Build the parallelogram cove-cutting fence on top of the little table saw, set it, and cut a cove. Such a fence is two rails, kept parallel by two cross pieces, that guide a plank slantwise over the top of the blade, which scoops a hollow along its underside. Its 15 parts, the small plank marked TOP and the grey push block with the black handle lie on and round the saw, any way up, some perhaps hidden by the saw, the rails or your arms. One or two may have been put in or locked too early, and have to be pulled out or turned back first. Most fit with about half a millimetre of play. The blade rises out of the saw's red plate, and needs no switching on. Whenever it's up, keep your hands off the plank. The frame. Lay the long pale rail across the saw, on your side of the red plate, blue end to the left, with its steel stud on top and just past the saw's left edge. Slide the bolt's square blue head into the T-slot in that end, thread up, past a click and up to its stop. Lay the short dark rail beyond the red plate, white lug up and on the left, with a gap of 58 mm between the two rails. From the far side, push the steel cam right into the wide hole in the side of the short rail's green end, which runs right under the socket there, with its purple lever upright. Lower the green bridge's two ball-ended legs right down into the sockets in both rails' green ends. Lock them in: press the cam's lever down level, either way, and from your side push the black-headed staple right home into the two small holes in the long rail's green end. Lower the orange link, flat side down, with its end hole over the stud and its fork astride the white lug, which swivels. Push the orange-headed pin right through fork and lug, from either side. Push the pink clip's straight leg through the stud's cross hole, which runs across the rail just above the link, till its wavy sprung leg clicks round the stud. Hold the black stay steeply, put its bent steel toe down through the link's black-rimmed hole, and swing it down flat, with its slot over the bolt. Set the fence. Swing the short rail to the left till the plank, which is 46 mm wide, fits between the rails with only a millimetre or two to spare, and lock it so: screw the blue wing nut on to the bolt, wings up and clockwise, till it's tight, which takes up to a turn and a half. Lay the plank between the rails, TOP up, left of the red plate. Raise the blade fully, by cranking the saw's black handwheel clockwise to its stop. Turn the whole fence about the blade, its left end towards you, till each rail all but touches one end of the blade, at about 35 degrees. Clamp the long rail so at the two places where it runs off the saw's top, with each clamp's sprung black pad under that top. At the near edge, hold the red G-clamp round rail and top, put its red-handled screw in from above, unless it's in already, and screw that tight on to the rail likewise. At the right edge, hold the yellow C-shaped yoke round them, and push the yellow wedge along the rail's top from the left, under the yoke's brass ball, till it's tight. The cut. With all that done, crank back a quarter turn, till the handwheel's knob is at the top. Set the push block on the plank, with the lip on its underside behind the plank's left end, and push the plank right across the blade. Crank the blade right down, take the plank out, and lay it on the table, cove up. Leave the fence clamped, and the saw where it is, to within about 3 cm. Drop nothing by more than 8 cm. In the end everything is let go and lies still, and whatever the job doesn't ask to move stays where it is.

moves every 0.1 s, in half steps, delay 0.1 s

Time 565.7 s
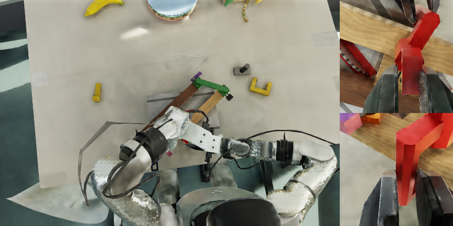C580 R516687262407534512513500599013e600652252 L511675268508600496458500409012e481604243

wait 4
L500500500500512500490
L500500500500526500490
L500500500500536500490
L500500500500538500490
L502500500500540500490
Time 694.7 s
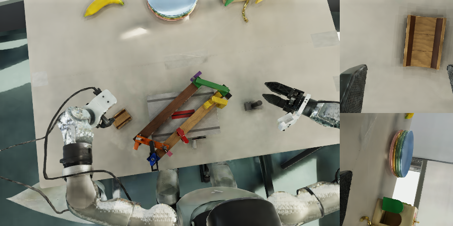C580 R574665301419534547471406518074e609631243 L453683284523594527571503430057e457630230

L478432522518488478500
L489468511509494489500
L502494502
L504498502
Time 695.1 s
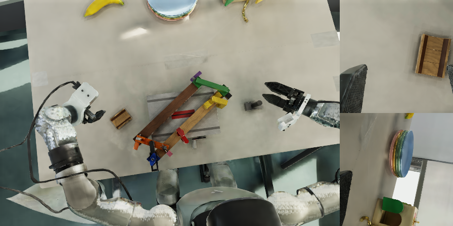C580 R574665301419534547471406518074e609631243 L449672288531587538576501436057e457629231

L504500500
L504500500
L504500500
hold
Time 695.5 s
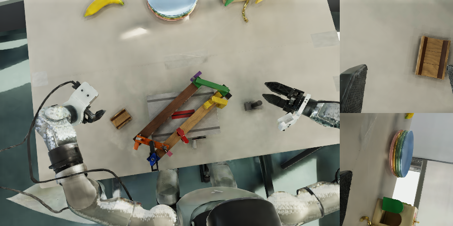C580 R574665301419534547471406518074e609631243 L449672288531587538576501435057e457629231

hold
hold
hold
hold
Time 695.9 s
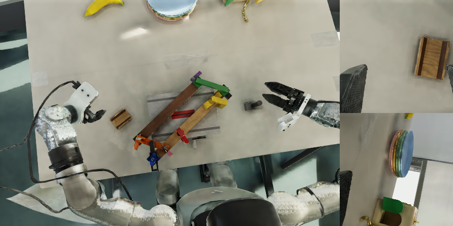C580 R574665301419534547471406518074e609631243 L450672288532587538576501435057e457629231

hold
hold
hold
hold
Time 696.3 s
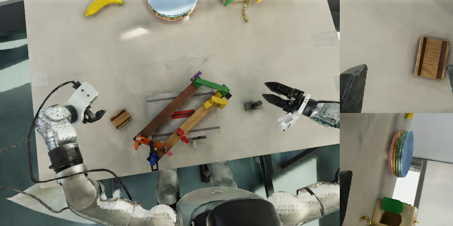C580 R574665301419534547471406518074e609631243 L450672288532587538576501435057e457629231

hold
hold
hold
hold
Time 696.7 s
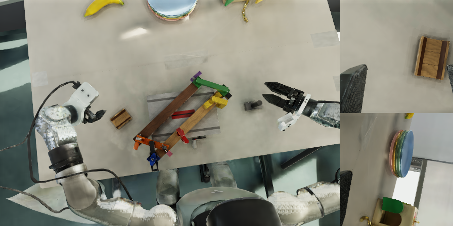C580 R574665301419534547471406518074e609631243 L450672288532587538576501435057e457629231

done
